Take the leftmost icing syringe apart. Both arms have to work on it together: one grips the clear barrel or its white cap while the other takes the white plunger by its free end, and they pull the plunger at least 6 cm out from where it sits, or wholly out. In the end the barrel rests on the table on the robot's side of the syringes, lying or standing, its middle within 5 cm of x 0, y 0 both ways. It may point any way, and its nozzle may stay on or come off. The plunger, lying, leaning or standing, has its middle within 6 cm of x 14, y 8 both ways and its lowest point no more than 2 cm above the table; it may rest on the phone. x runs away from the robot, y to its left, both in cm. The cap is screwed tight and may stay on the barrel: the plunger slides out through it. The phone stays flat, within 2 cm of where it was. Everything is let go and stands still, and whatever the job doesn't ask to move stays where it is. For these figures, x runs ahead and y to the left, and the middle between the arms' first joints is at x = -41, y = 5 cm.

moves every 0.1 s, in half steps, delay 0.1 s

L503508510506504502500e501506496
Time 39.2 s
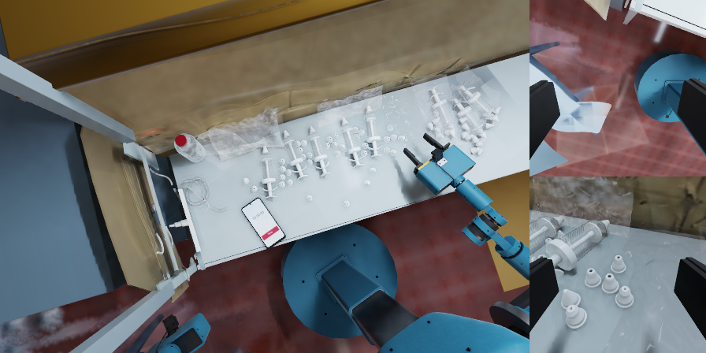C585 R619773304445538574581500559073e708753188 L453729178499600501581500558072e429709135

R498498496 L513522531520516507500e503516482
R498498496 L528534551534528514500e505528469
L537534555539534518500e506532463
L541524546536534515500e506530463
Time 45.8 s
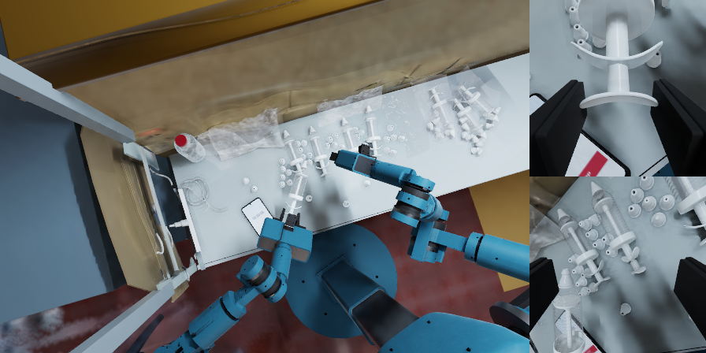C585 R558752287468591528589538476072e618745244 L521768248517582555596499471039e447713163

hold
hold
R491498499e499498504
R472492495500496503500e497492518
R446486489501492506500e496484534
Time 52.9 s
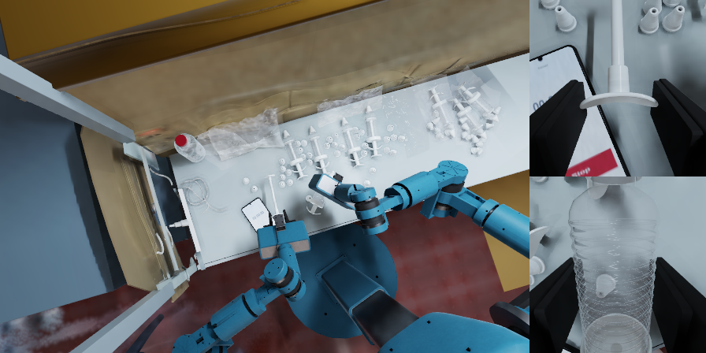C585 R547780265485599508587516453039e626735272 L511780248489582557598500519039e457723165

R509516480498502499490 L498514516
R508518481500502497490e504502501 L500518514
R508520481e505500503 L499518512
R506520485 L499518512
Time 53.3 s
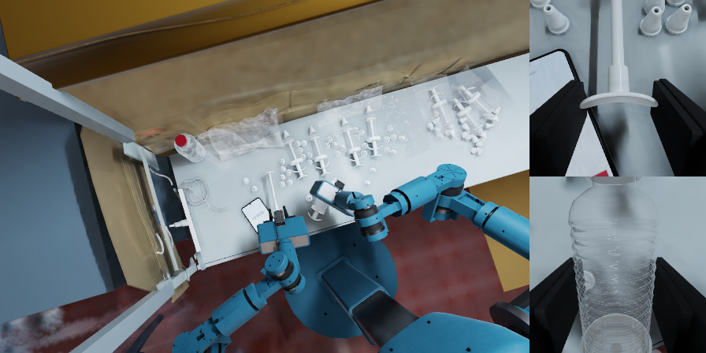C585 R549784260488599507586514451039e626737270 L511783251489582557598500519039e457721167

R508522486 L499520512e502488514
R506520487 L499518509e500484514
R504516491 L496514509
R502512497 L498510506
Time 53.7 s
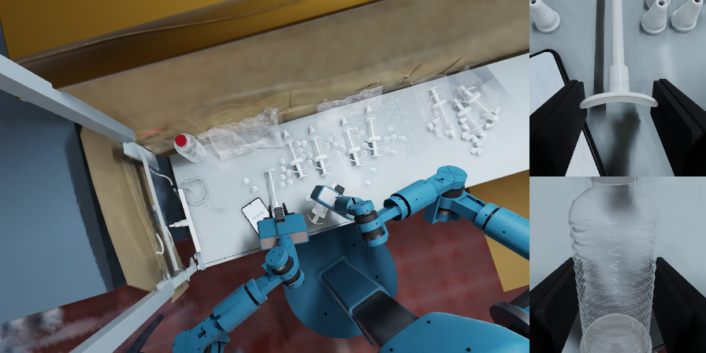C585 R550788258488599507586514451039e627738269 L511787253489582557598500519039e458720168

R501508498e503496510 L500506503
R501504498500502500520e502494511 L500504500500500500517
R502500501500502500520 L500502500500500500517e498490506
R500500500500500500511 L500500500500500500509e499488509
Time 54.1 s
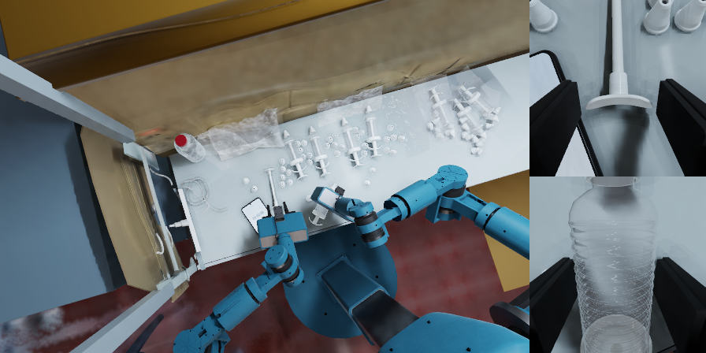C585 R551790257488599507586514451052e628739270 L511788254489582557598500519050e458720168

hold
hold
hold
R503486502 L500488493
R506474502 L499476487
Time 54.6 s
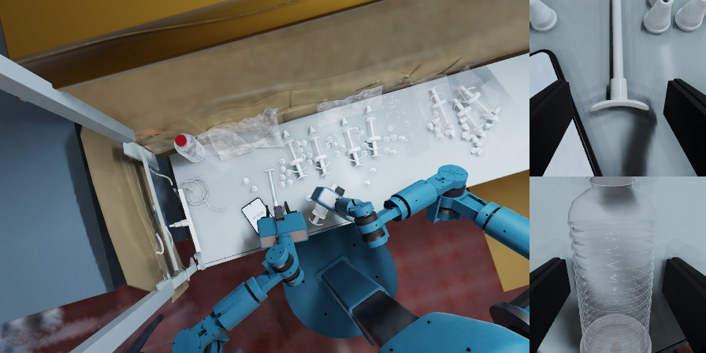C585 R551789257488599507586514451058e628738270 L511788253489582557598500519055e457719169

R509454504 L497454476
R513436506 L495436465
R513430506499500502514 L495428465500500500517
R513430506499500502514 L495428465500500500517e477460506
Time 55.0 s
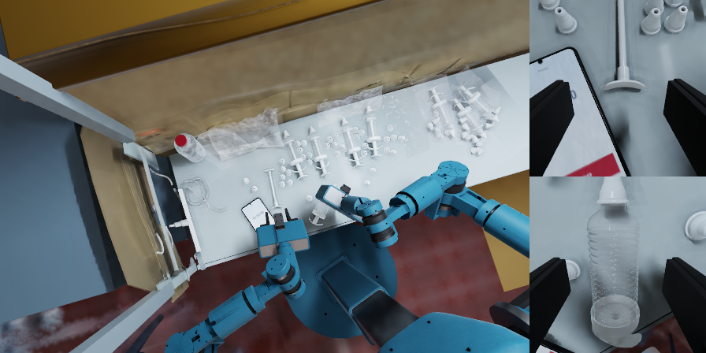C585 R554779258488599507586514451062e627736273 L510777247489582556598500519060e454715168

R509446504500500500505 L498446474500500500507
R505466503e492478519 L499464484
R502482501e497486515 L499482492
R500494503 L498494499
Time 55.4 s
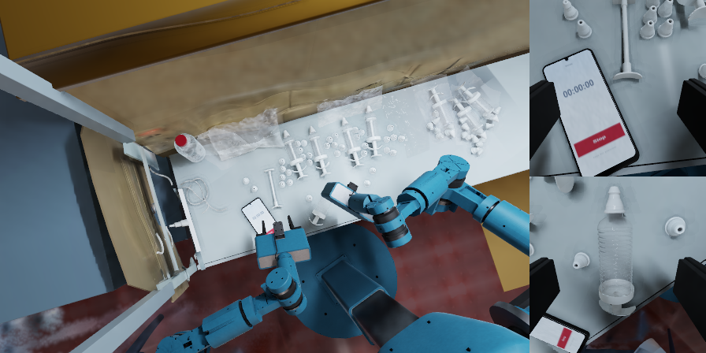C585 R555769259488599507586514450071e625732276 L510768242489582556598500519072e451710169

L500500500
hold
hold
hold
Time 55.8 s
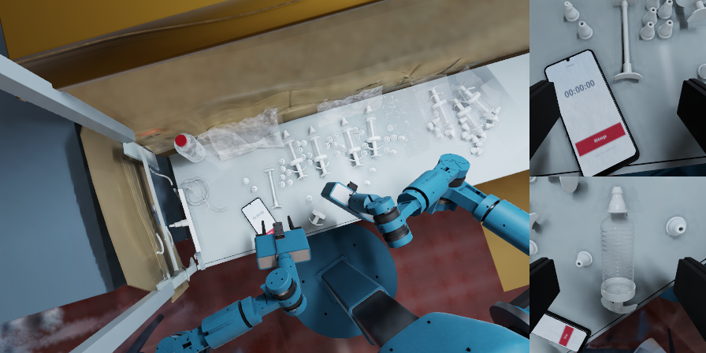C585 R555768259488599507586514451071e624731276 L510767242489582556598500519072e450709169

hold
hold
hold
hold
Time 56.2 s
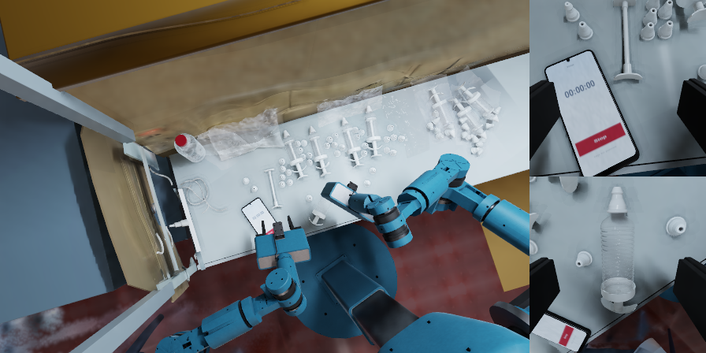C585 R555768259488599507586514451071e624731276 L510767242489582556598500519072e450709169

hold
hold
hold
hold
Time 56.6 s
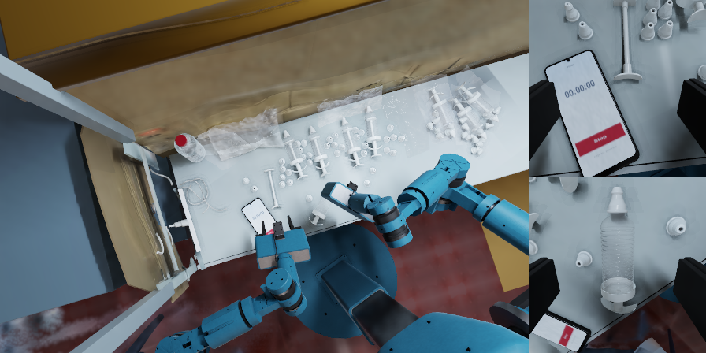C585 R555768259488599507586514451071e624731276 L510767242489582556598500519072e450709169

done
